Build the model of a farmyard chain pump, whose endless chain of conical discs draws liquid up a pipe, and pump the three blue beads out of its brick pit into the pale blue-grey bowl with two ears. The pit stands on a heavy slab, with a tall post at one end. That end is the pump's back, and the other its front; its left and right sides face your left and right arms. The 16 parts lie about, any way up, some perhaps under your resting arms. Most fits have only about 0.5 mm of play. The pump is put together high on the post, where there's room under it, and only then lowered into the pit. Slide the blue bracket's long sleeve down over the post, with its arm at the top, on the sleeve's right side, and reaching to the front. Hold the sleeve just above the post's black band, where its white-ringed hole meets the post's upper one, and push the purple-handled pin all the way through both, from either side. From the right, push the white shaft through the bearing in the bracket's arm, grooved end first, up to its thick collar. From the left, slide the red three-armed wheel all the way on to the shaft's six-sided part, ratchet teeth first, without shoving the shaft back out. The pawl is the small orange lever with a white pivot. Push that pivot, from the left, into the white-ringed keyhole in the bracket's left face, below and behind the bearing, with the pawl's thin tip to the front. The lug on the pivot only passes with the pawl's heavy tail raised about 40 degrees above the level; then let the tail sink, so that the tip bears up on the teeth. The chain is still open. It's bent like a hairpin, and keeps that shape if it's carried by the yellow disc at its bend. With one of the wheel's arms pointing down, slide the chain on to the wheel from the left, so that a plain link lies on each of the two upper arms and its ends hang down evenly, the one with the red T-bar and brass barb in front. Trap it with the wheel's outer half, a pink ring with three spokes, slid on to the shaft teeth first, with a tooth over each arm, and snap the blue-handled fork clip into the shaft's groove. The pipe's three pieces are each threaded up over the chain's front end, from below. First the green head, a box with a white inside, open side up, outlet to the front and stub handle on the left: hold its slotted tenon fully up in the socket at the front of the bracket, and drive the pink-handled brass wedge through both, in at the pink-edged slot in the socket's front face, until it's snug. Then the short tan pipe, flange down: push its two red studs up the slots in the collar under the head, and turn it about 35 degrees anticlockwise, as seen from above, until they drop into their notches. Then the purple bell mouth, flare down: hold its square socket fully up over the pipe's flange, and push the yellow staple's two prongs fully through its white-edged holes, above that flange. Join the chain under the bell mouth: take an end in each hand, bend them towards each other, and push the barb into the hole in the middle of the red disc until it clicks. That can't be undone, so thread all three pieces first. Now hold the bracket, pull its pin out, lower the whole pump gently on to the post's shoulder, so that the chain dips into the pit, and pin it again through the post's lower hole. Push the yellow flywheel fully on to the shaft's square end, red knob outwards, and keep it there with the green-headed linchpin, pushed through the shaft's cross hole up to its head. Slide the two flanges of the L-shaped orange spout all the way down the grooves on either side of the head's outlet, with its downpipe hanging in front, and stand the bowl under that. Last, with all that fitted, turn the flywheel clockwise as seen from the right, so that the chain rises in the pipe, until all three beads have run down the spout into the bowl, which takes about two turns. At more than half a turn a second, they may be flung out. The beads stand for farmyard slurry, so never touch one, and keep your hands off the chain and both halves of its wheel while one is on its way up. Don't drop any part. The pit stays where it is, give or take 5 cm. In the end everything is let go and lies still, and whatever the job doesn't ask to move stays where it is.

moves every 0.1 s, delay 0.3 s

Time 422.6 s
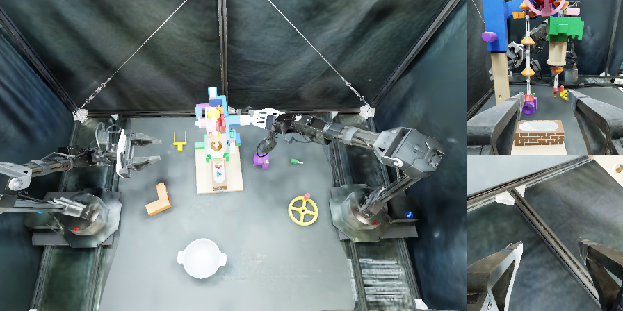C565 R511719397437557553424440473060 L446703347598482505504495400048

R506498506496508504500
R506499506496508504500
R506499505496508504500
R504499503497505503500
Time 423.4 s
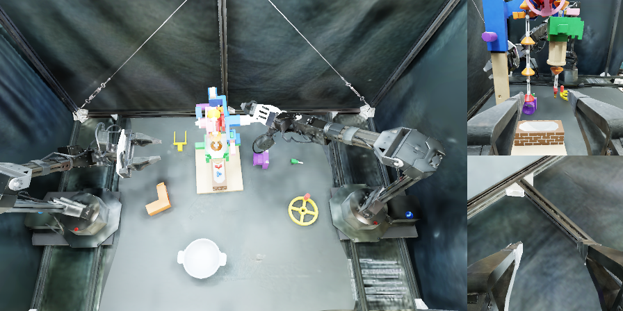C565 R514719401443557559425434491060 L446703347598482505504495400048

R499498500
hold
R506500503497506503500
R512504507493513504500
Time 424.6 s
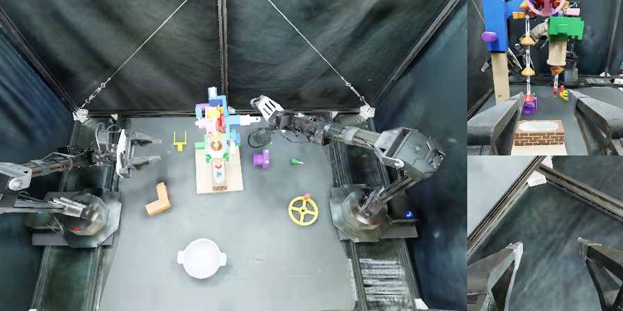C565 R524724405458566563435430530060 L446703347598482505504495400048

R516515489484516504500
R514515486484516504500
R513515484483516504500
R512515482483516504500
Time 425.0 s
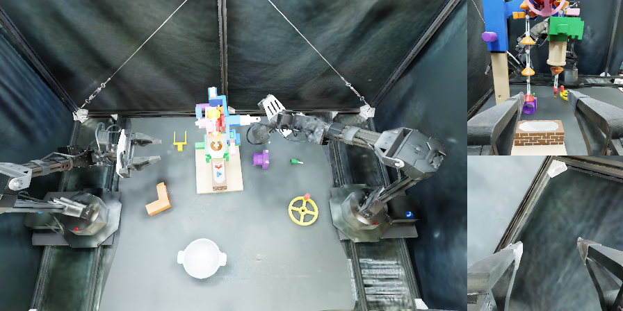C565 R531729403468575558447435555060 L446703347598482505504495400048

R510515479482515504500
R508515477482514504500
R506514474481514504500
R505513472481513504500
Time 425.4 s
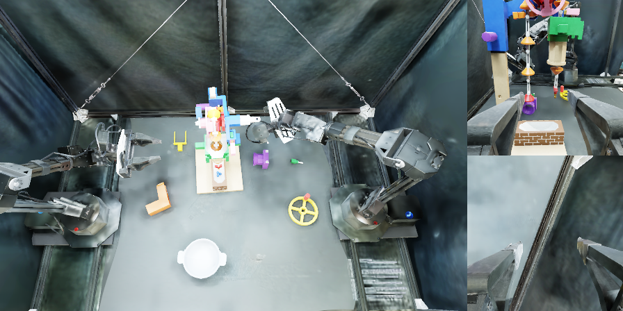C565 R536734398476584548462446576060 L446703347598482505504495400048

R503511470481513504500
R501510469480512504500
R498507467480511504500
R497507465479511505500
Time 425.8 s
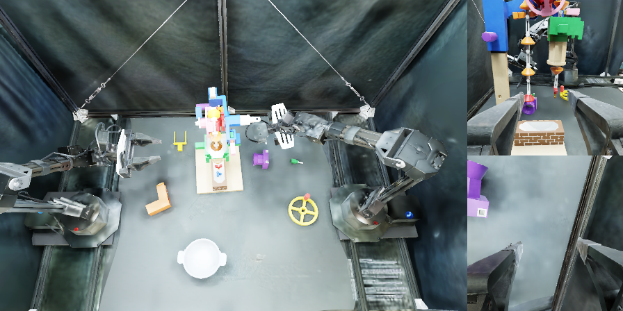C565 R539739390480592534476462589060 L446703347598482505504495400048

R495504466480510505500
R494502470483508504500
R495502474485506503500
R494505483490504503500
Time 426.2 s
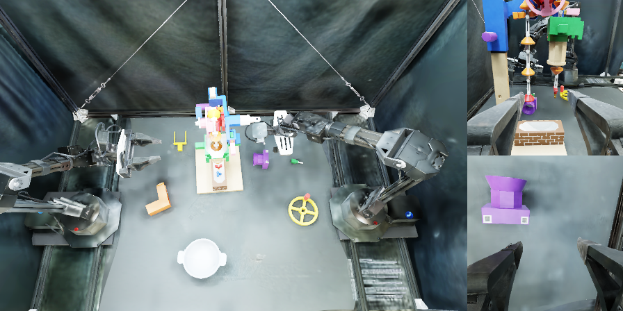C565 R539742377479597512492486599060 L446703347598482505504495400048

R494508489494502502500
R495511492496501501500
R497514493496501500500
R497515492496500500500
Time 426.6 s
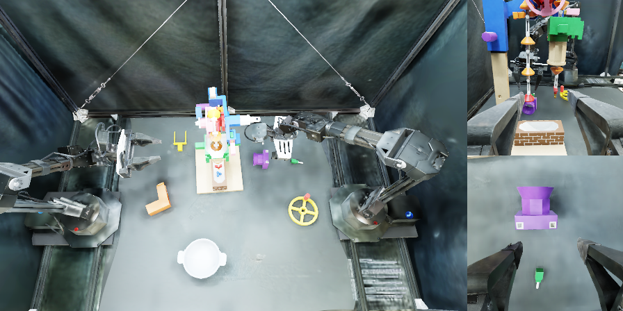C565 R538743370476597500500500600060 L446703347598482505504495400048

R498516491495500499500
R498516490495500499500
R499515490496500499500
R500513491497499499500
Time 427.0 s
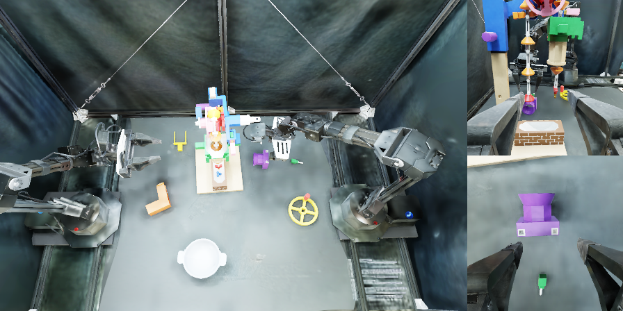C565 R536744369475597498502502600060 L446703347598482505504495400048

R501511492497498499500
R502510492497499499500
R502510492498499498500
R502510492498499498500
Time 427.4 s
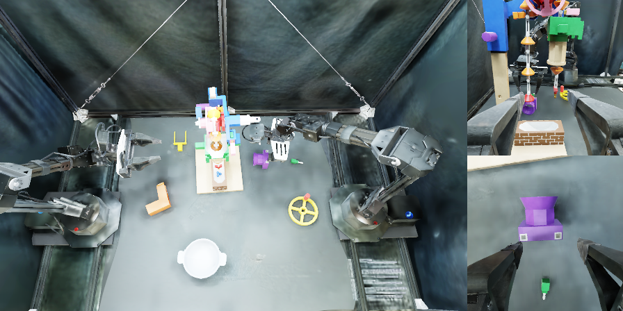C565 R535746369474596497503504600060 L446703347598482505504495400048

R502507494
R501504497
R501503498
hold
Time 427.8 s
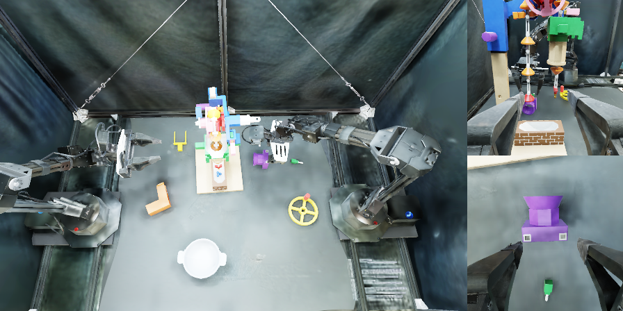C565 R535748367475597495503506600060 L446703347598482505504495400048

hold
hold
hold
hold
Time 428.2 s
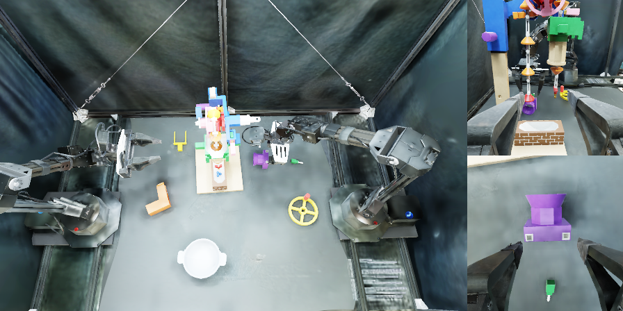C565 R536749367475597495503506600060 L446703347598482505504495400048

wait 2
R499502501
R498505500
R498506500499499500500
R498507499
R498507501
R499506501
R498506501
R498507500
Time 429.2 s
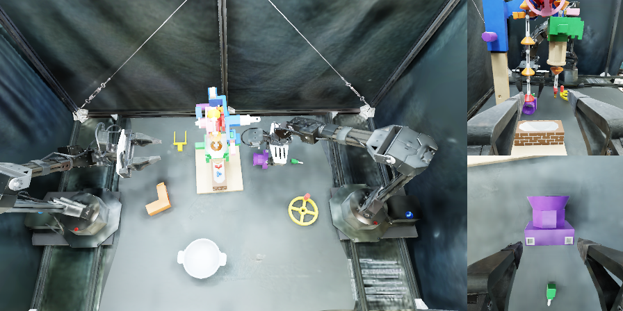C565 R535751366476597494502507600060 L446703347598482505504495400048

R498507500
R498507500
R498508500
R499507500
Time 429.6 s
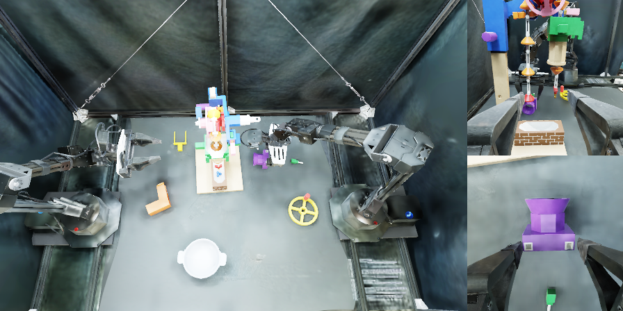C565 R534753367475597494502507600060 L446703347598482505504495400048

R499507499
R498507500
R498506500
R498506499
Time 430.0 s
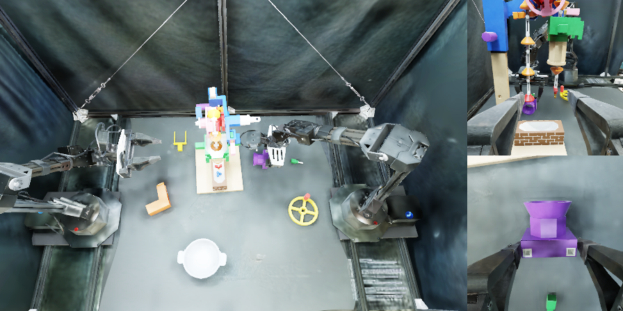C565 R534756367475597494502507600060 L446703347598482505504495400048

R498507499
R499507500
R499504500
hold
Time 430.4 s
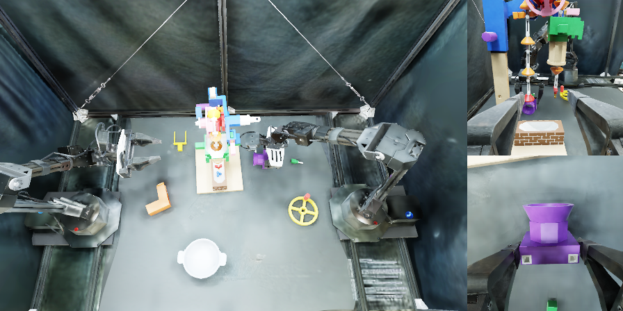C565 R533758366475597494502507600060 L446703347598482505504495400048

hold
hold
hold
R500500500500500500484
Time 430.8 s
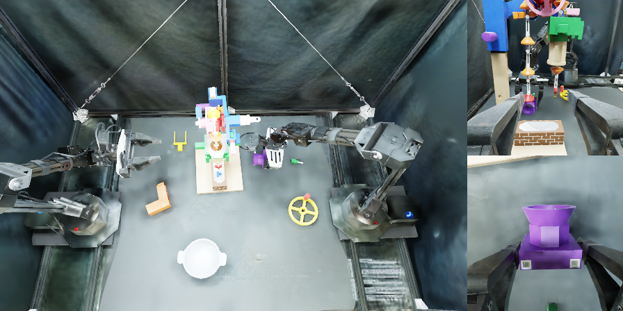C565 R533759366475597494502507600060 L446703347598482505504495400048

R501501499500500500484
R500500500500500500489
R500500500500500500489
R501500500500500500489
R500496500
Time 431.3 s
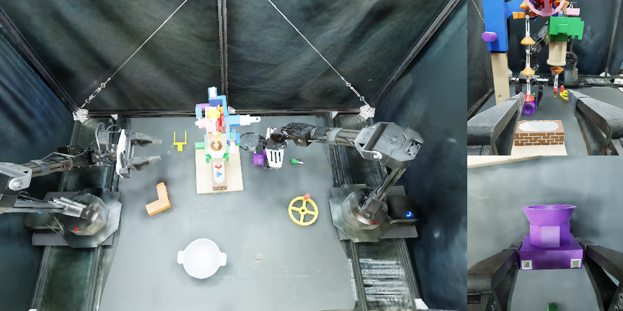C565 R533759366475597494502507600056 L446703347598482505504495400048

R500492500
R500481500
R499470501
R497461503
R495456505502500502490
R495467505502501502490
R494479506502501503490
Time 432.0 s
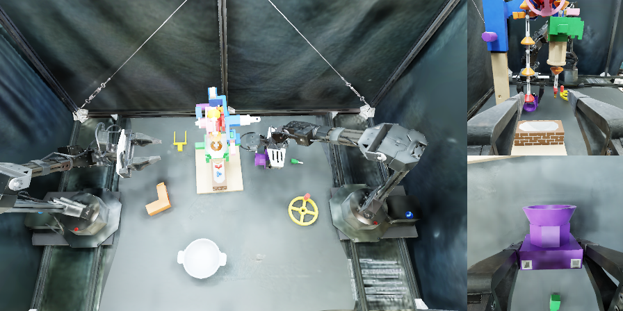C565 R534755365478597492501509600056 L446703347598482505504495400048

R495488505502501503490
R495490505502501502490
R495490505502501502490
R495490505502501502490
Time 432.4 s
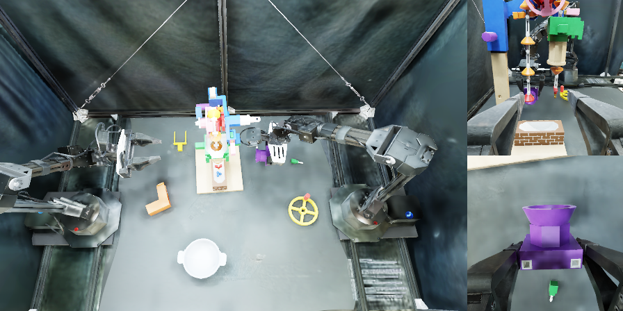C565 R534748365478597492501509600056 L446703347598482505504495400048

R496492504
R497495502
R499498502
hold
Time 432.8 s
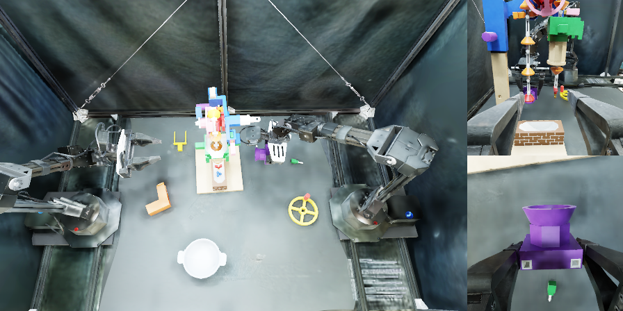C565 R533747366477597493502508600056 L446703347598482505504495400048

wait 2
R500504485493503501490
R501509470486506502490
R502510473487505501490
R505511469485506500490
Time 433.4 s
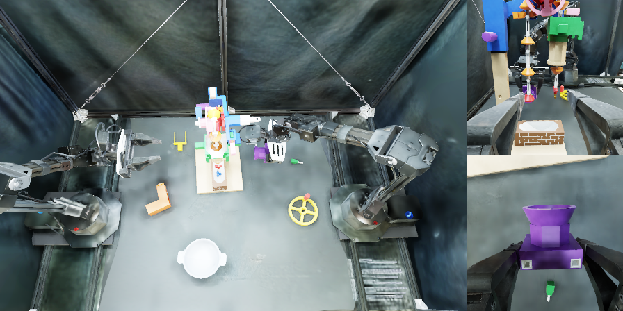C565 R533746366475597493502508600056 L446703347598482505504495400048

R505512462482508500490
R505512456479510500490
R504510455478510500490
R503507456478510500490
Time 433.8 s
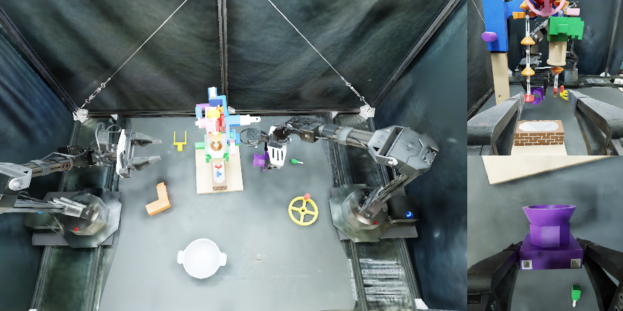C565 R532747357472594480509523597056 L446703347598482505504495400048

R503506457477511500490
R502504458477511500490
R502501460478512500490
R501501461477512499490
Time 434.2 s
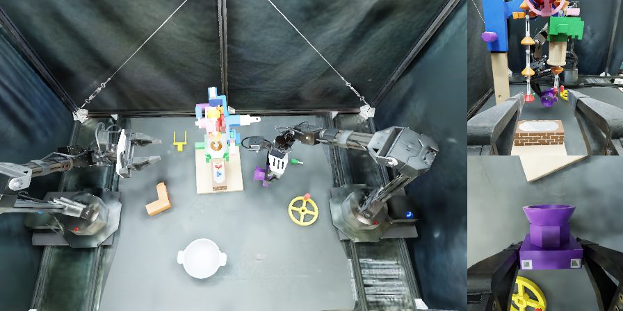C565 R532749343467586462520546587056 L446703347598482505504495400048

R500498463478512500490
R500497466478512500490
R500496469478512500490
R499495472479513499490
